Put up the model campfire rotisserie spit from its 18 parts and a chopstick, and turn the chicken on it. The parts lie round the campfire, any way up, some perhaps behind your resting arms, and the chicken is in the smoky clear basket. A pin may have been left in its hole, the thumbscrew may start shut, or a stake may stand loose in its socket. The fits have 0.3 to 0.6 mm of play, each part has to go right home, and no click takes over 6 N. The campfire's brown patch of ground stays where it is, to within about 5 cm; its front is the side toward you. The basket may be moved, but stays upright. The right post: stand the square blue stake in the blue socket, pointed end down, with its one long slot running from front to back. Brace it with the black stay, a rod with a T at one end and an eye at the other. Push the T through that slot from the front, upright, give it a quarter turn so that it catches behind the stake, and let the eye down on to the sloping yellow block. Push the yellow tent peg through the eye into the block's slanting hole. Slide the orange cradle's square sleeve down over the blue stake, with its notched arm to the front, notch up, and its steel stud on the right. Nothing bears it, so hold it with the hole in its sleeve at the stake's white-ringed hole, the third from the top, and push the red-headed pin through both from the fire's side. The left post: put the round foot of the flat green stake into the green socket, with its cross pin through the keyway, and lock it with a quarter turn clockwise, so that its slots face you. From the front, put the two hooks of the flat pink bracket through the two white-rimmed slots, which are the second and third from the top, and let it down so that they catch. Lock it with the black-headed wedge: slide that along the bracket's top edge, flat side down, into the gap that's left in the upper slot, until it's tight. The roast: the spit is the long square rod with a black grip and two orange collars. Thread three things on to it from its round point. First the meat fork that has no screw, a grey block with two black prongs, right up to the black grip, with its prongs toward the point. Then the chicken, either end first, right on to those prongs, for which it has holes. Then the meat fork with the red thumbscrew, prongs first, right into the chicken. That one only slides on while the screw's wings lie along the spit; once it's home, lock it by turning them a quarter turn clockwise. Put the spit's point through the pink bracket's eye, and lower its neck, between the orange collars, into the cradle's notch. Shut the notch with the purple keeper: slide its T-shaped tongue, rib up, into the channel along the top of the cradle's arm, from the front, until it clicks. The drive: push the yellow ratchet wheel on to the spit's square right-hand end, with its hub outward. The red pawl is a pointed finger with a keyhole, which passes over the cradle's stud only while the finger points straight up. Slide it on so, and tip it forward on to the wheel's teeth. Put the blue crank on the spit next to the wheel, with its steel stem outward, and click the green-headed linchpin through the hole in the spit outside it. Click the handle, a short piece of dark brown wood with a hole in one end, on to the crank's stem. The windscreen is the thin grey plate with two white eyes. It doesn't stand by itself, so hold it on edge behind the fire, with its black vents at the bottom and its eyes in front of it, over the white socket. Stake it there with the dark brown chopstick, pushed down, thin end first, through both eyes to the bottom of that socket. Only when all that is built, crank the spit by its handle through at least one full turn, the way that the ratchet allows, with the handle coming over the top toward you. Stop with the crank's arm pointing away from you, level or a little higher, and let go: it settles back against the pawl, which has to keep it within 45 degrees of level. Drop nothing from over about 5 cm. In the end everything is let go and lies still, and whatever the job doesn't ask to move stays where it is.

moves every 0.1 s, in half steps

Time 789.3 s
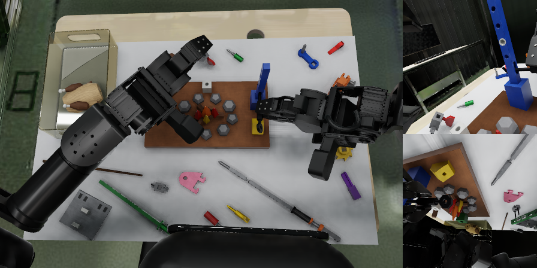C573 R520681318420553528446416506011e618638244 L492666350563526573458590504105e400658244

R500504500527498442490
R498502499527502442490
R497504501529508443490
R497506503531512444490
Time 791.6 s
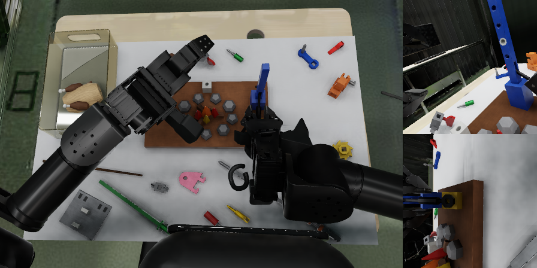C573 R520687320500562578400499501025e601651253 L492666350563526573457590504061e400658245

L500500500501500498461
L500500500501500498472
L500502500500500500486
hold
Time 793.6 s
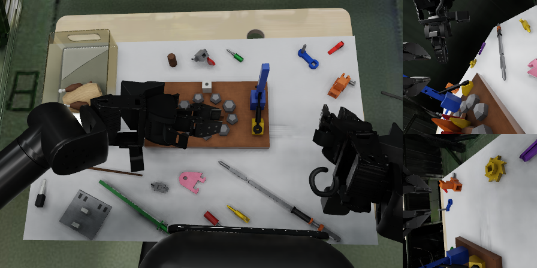C573 R558672313503564577400496508026e629620231 L499670306595531502484545588028e386641247

R548440487506482487500 L514528423536560521500
R521464492503488493500 L517530420536560521500
R510486498 L514534418536560521500
L514542412537562519500
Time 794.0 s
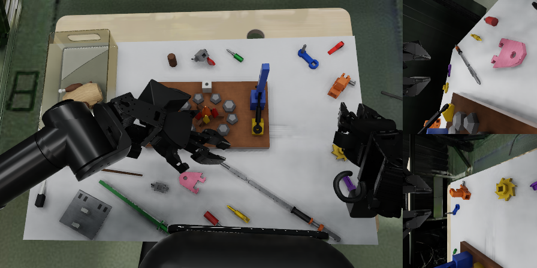C573 R563666312501562578400500502026e632609225 L501678290583550473520519596028e389640253

R496498498 L516550408535562519500
R496498498 L517560402531556519500
L515564401531552519500
L512558413523542513500
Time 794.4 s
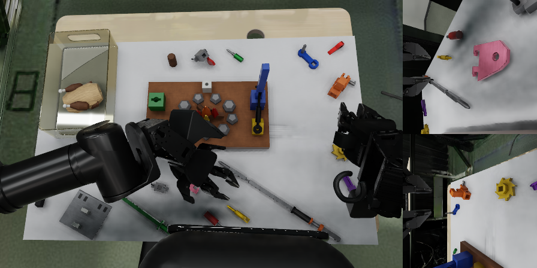C573 R563666312501562578400500502026e632609225 L504691272561568460553502584028e393641258

L510550430514530509500
L503528464506514505500
L500506485
hold
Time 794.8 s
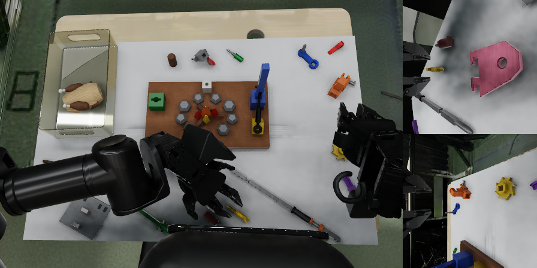C573 R563666312501562578400500501026e632609225 L505696266555572457561500579028e395643259

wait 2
L509510495501496498500
L518520489500494496500
L521526479
L520526481e514502513
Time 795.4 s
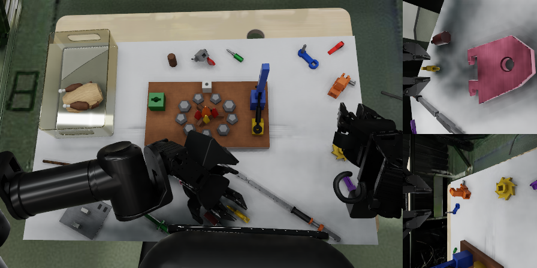C573 R563666312501562578400500501026e632609225 L508699264558571459559498581028e396645258

L517522488e511494518
L510516492
L504508495
L502502496
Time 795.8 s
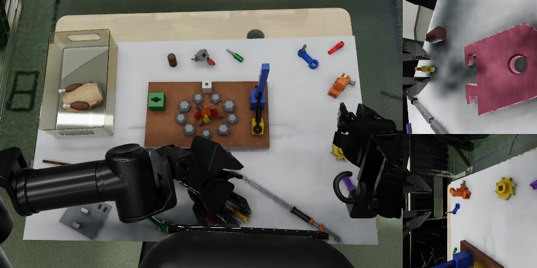C573 R563666312501562578400500501026e632609225 L510702262558571459559499581028e398644260

hold
hold
L501502498500500500473
L501502498500500500473
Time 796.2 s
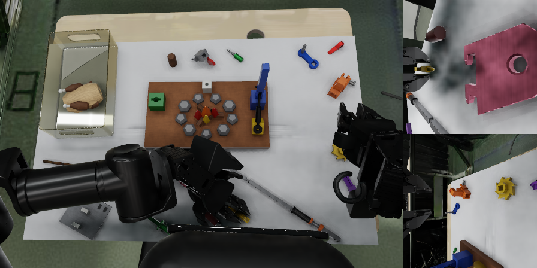C573 R563666312501562578400500501026e632609225 L510702262558571459559499581014e398644260

L501500498500500500483
L501500498499500502491
L500500500500500500491
L500500500500500500491
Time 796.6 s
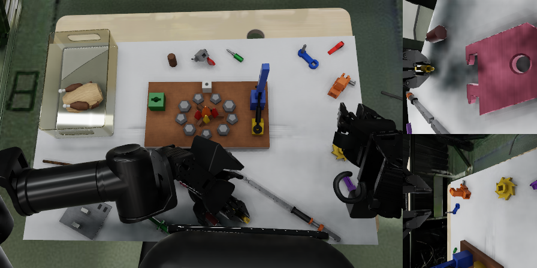C573 R563666312501562578400500501026e632608225 L510702262557571459559499581010e398644260

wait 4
R475486493510484502500 L499482502
R450472488518468504500 L498462504
R439472479523454502500 L497434516504498491491
R436470477529446505500 L496418527505494485491
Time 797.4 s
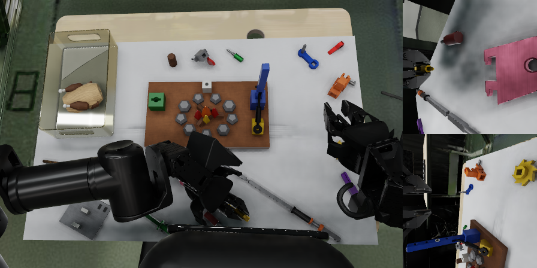C573 R551659310477548584404499474026e633603222 L509693264560569460558497581010e395641260

R441474475529442505500 L491404549508486473491e453458478
R447480477530440503500 L488394563511482463491e442456462
R453482483531442504500 L482392573512478455491
R455482483531442504500 L482390573514474447491
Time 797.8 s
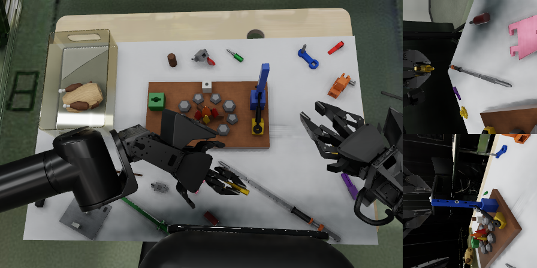C573 R538652305438527573425508434026e633598219 L507671276583550474542475587010e385634252

R454480485533440504500 L477394578512472446491
R450478488532440506500 L476394575512474446491
R450474490534442507500 L477398573512476450491
R445466490536440508500 L479402570509478456491
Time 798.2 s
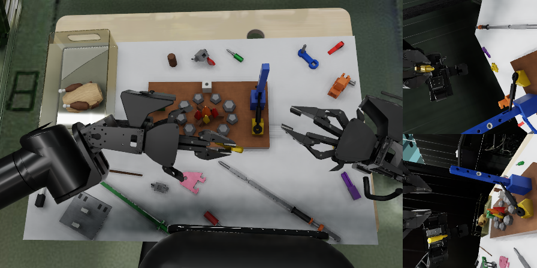C573 R526646300409510541462525411026e632608223 L503648291598516493513457589010e380630245

R440462492534442507500 L482422558508484468491
R437458493534446507500 L483438545506488478491
R442460493530456507500 L493466525502494490490
R447464495523464506500 L498490508
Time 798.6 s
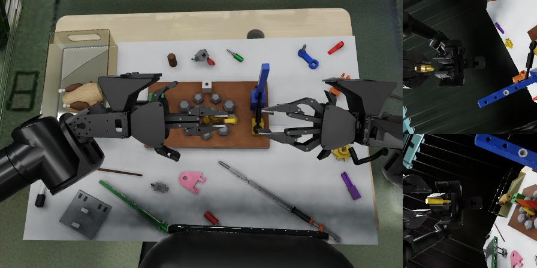C573 R514640297400501506495543410026e628624232 L501638298600503501501453589010e379630244

R470478499514482504500
R491488505505496504500
R500498504
hold
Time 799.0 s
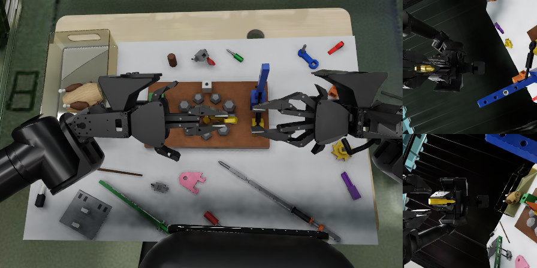C573 R512638297400499501499546411026e625629236 L501638298600503501501454589010e379630244

hold
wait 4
R484504501499496506500
R468508503499494513500
R462506502498496508500
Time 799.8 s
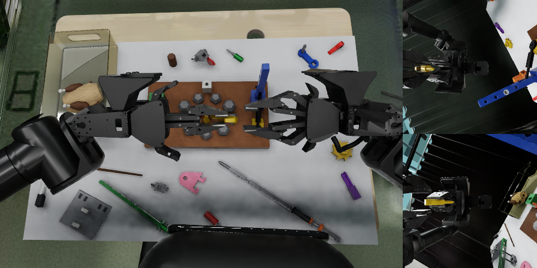C573 R508638298400495499499546411026e623633238 L501638298600503501501453588010e379630244

R463504498
R472498498
R476496495
R487498499
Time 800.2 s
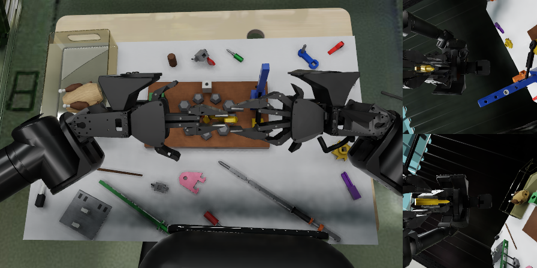C573 R503638298400494498499546411026e620636241 L501638298600503501501453588010e379630244

R495498497
hold
hold
R498500499500500500475
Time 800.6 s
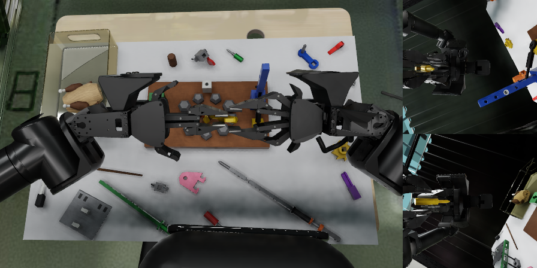C573 R503638298400494498499546411021e620636241 L501638298600503501501453588010e379630244

R498500499500500500475
R500500500500500500485
R500500500500500500491
R500500500500500500491
R500500500500500500491
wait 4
L500500500500500500514
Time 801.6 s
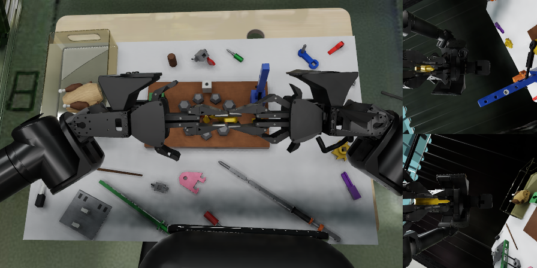C573 R503638298400494498499546411010e620636241 L501638298600503501501453588011e379630244

L500500500500500500514
L500500500500500500512
hold
hold
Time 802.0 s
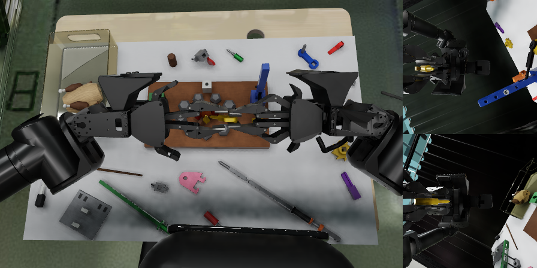C573 R503638298400494498499546411010e620636240 L501638298600503501501453588023e379630244

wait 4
R515502500496502498491
R533504500495504496491
R537518502483518483491 L484500501
R530528501473528472491 L466500502
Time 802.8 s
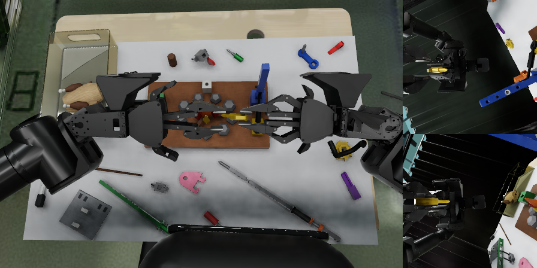C573 R508641299400502508493537408010e625629237 L499638298600503500501453588023e379630244

R521534492468532461491 L467504509495494497500
R517536492466536454491 L479506512490490493500
R513536491472532445491 L527514523481480484500
R513540491478526439491 L569524536471468478500
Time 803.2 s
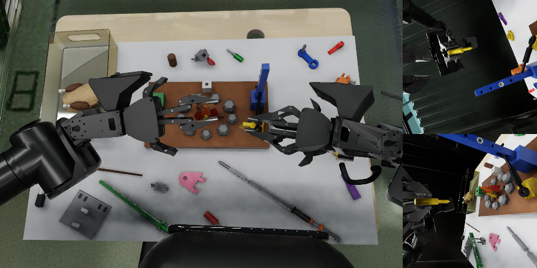C573 R512652299413541527478518404010e628618235 L500639303599495513486462591023e380632243

R513542495491516434491 L590530533462462473500
R512546497501508432491 L587530536459458474500
R514558502521494439491 L569536536458456476500
R515568500534478450491e470512550 L551540537459454479500
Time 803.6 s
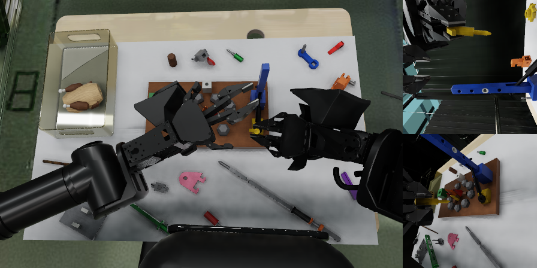C573 R517663300440572535485533407010e622622249 L515644313587486547451494587023e391648246

R515578491541474479491 L529546533458454485500
R513582486545472503491 L515548529459454488500
R523590484531480510491e543486407 L503542521468462492500e544550481
R523590489516486512491e523496440 L498538514474472495500e535540481
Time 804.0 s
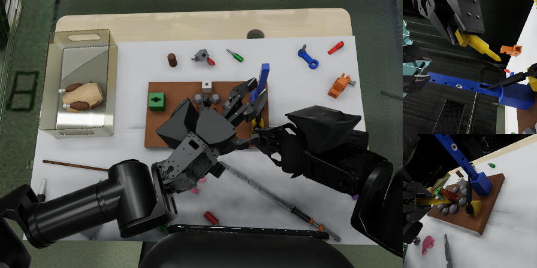C573 R518675301432558545499560420010e627621239 L518653319567495574428518567023e400658245

R518566504506496507491 L493520510486484498500
R515548511 L499506502
R503520508
R499508502
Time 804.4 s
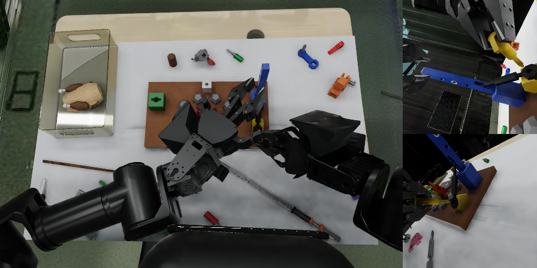C573 R520682303431557545498561421010e627622237 L518655320564498577425521563023e402660244

hold
hold
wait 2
R500506500
R499512502
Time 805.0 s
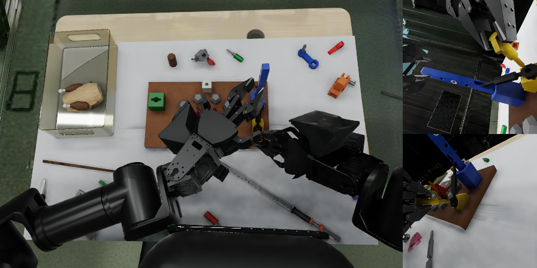C573 R520683303431557545498561421010e627622237 L517655320564498577425521563023e402660244

R500512504
R499510506
R499508506
R499508506
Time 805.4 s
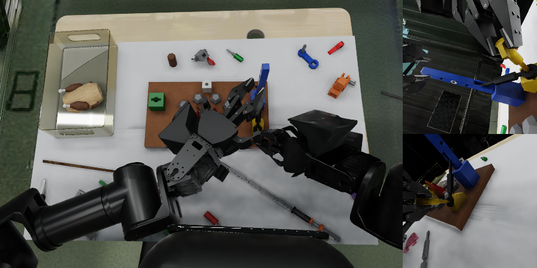C573 R520685304431557545498561421010e627623238 L517655320564498577425521563023e402660244

R500506504
R501504503e500490509
Re500488509
hold
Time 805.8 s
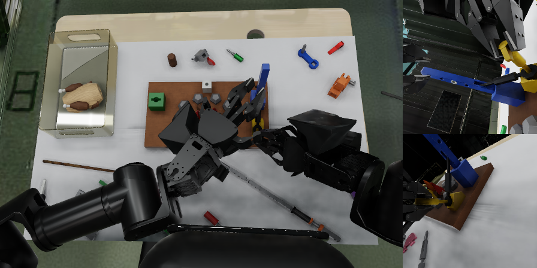C573 R519686304431557545498561420010e626623239 L517655320564498577425521563023e402660244

hold
hold
hold
R504504506499494506491
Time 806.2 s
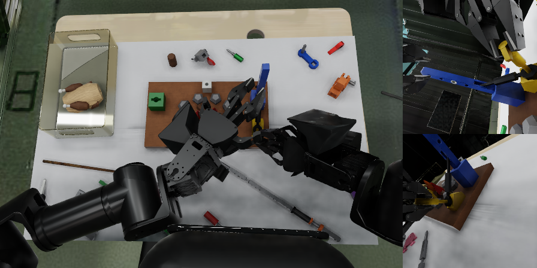C573 R519686304430556544498560420010e626623239 L517655320564498577425521563023e402660244

R507510510499490511491
R511518514499496506491
R509522518
R510528520
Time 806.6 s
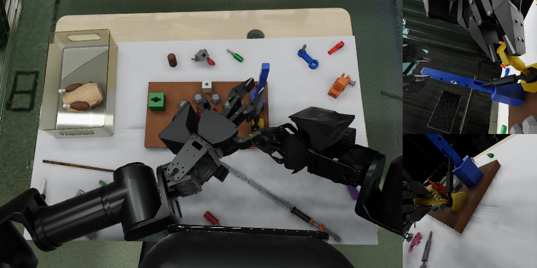C573 R518686305424551540499560420011e626623239 L517655320564498577425521563023e402660244

R516530523500504496490
R521528521501506494490
R500500500500500500490
R500500500500500500490
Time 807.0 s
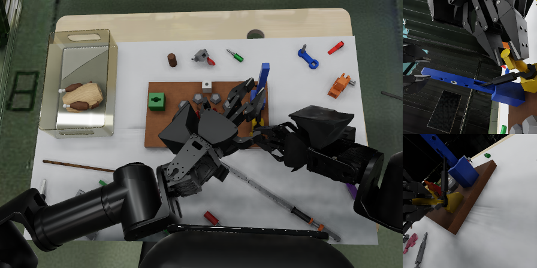C573 R518687306424551541498560420011e626624240 L517655320564498577425521563023e402660244

hold
R501502503
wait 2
R499496497
R500494496
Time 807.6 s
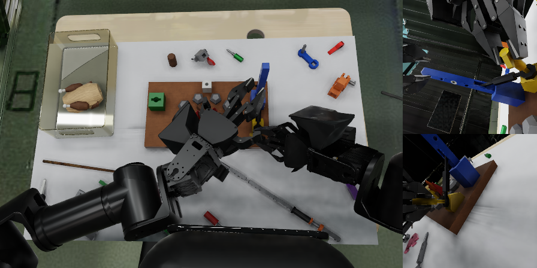C573 R518687306424551541498561420011e626623239 L517655320564498577425521563023e402660244

R504494495499492511491
R509496500500486520491
R520508505497486521491
R518508504497484521491
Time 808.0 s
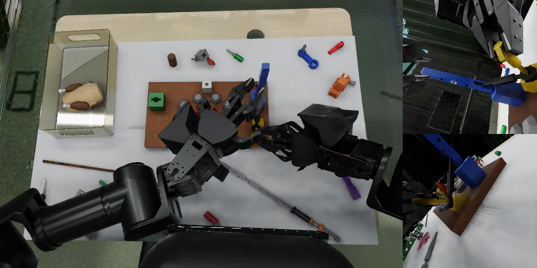C573 R519685305414540532499560420011e626624239 L517655320564498577425521563023e402660244

R512514508499490513491
R508520512
R501520512
R504524515
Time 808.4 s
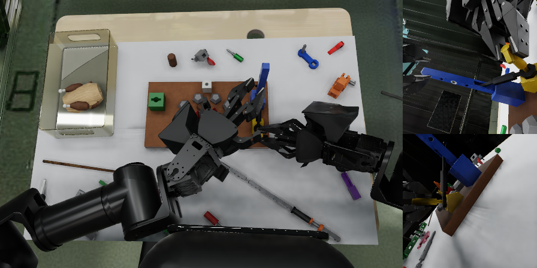C573 R520688307412537529499560420011e625626241 L517655320564498577425521563023e402660244

R503516512e493500515
R503516512e495498515
R502512510
R502508505
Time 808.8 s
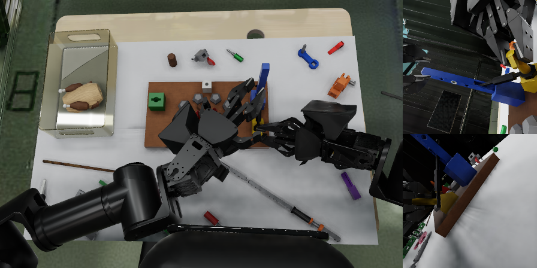C573 R520689308411536528499560420011e624626243 L517655320564498577425521563023e402660244

R504508506
R504508506
R503504503
R504502502
R504502502
R504502502
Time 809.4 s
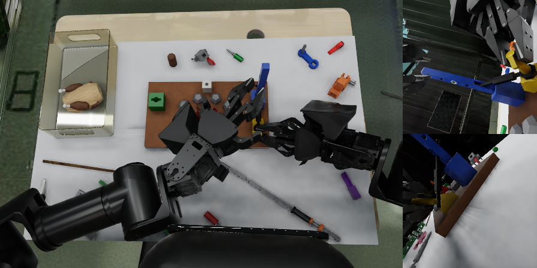C573 R520689308412537529499560420011e624626243 L517655320564498577425521563023e402660244

R504502502
R504502502
R504502502
R503502503
R503502503
R503502503
R504502502
R504502502
R503502503
R503502503
R504502502
R504502502501502498514 L500500500500500500508
R503502503501502498507 L500500500500500500508
L500500500500500500506
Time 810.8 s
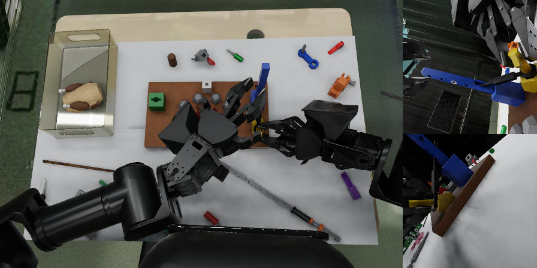C573 R521690309413538530498560420018e624626242 L517655320564498577425521563029e402660244

R495496496
R495496496
R495496496
R495496496
R495496496
R496496498
R487484490 L490498473500514513500
R480474482499498502500 L480494449503526528500
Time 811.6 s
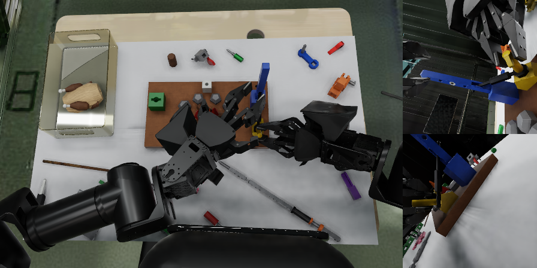C573 R519689307412538530498560420017e625625242 L516656317569503573428516567030e398656244

R480460476 L470494436506538540500
R488454474 L471500429506546545500
R524450482 L468508437506548549500
R555448490501500503500 L469514437505550551500
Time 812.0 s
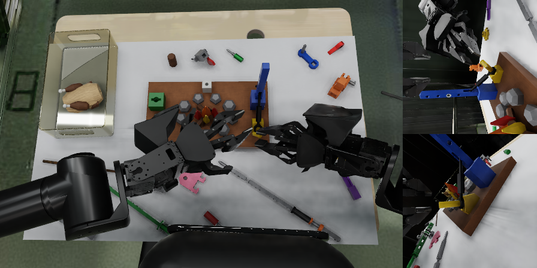C573 R521680303412537529498559419017e627620237 L510659302584529546454495588030e384638246

R569460503 L469518444507550552500
R559468501501498498500 L472522447507550552500
R533484500 L472528447507550552500
R514494504 L473530448508550550500
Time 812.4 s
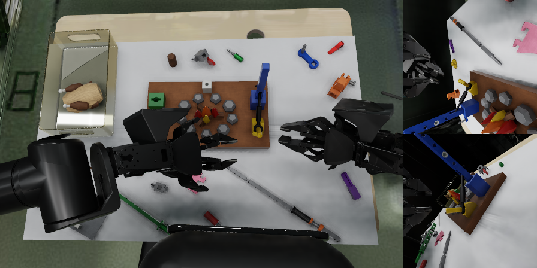C573 R530675303412537529499559420017e630614231 L504666289579560516494482598030e383628253

L475538444507550552500
L473544444507550552500
L471554438505552551500
L469564435504550553500
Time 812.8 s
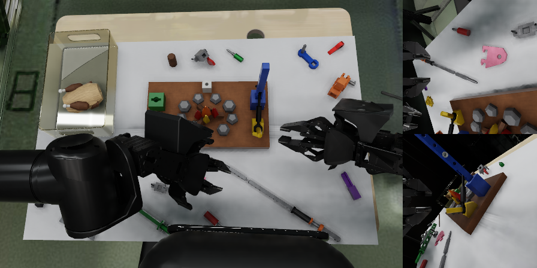C573 R530675302412537529499559420017e630614231 L499674279557582496532483593030e389624264

L466576431503546550500
L465584429503546546500
L468578441501534536500
L473568454499522526500
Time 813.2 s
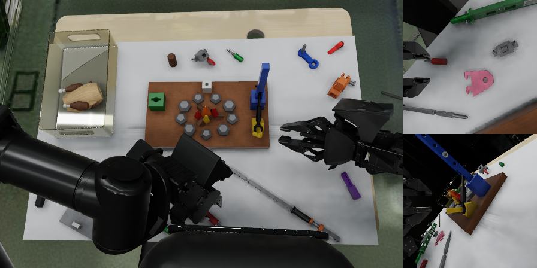C573 R530675302412537529499559420017e630614231 L492691264524596485563496577030e402620277

L483538479500510513500
L492512494
hold
hold
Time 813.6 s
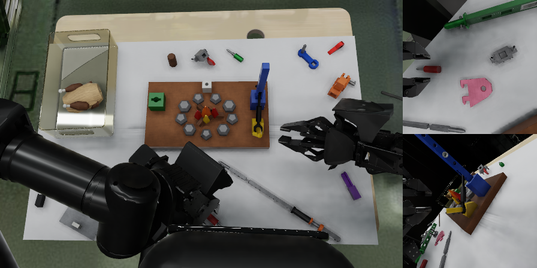C573 R530675302412537529499559420017e630614231 L491694263520597484566499575030e405620279

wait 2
L504514500
L509528495
L507538490
L504538491
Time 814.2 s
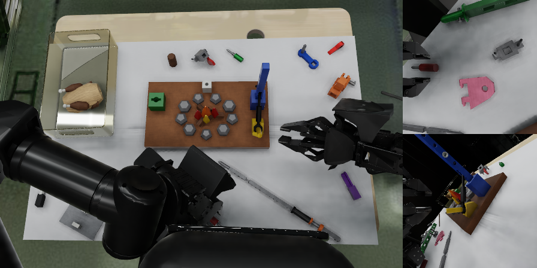C573 R530675302412537529499559420017e630614231 L493699262520597485566498575030e407622279

L503530493e514500509
L501522494e512494508
L500510500
L497504501
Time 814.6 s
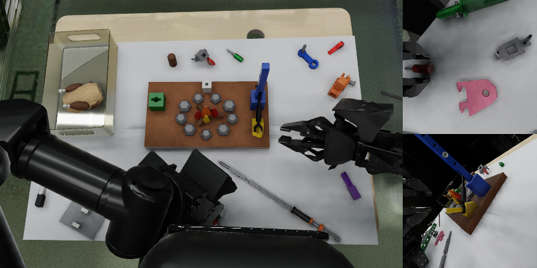C573 R530675302412537529499559420017e630614231 L493703261520597484566499575030e408622280

L500502500
hold
L497502501499500502470
L498502499499500502470
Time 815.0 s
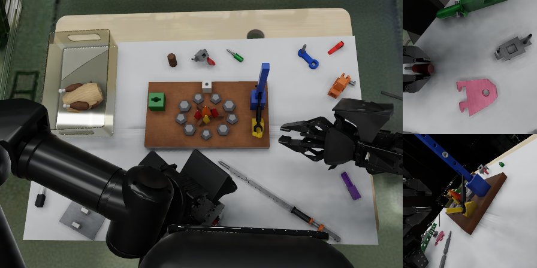C573 R530675302412537529499559420017e630614231 L493703261520597484566499575017e408622281

L498502499500500500480
L498502499498500499486
L498502499498500499486
L497502501499500502486
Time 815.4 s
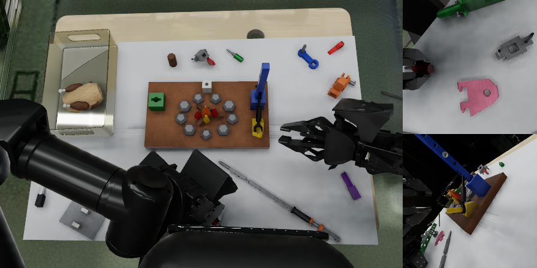C573 R530675302412537529499559420017e630614231 L493703261520597484566499575014e408622280

L497502503
hold
hold
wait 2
R526504521491510496528 L500482500498498499490
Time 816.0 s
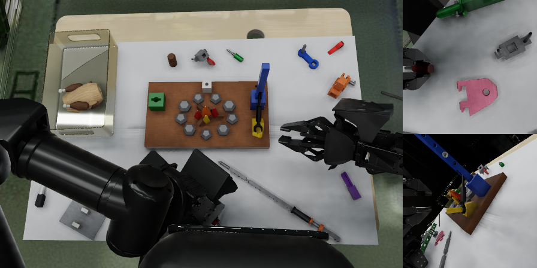C573 R530675302412537529499559420017e630614231 L493703261520597484566499575014e409622281

R552510540480518491528 L503462499499498497490
R579512558471530482519 L517442501496494485490
R587512565464538479505 L522436499491488476490
R585506564459542479500 L514436513487474465490
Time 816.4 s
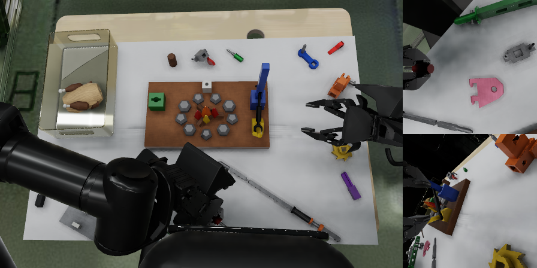C573 R546679314425556535484537408044e631611230 L495692261532593480560496580014e400620274

R582504565455544477500 L503438526484464458490
R583502567456542475500 L458452542492460465490
R578500569458540476500 L419466551498460477490e389456358
R581502573462540478500 L390480537503472495490
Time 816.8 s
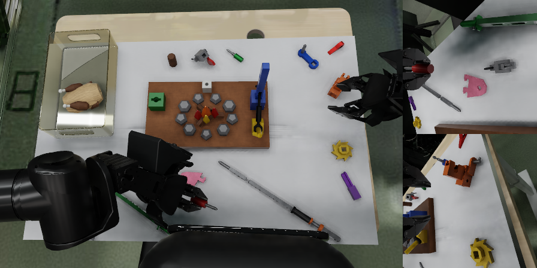C573 R564682326448579532460510409044e629610238 L484683270555583488536490593014e378616250

R580504575465536480500 L376488524507482508490
R554514560477526487500 L376490502510500520490
R527522546487516494500 L379488486511516529490
R508528521493506497500 L407486468509534533490
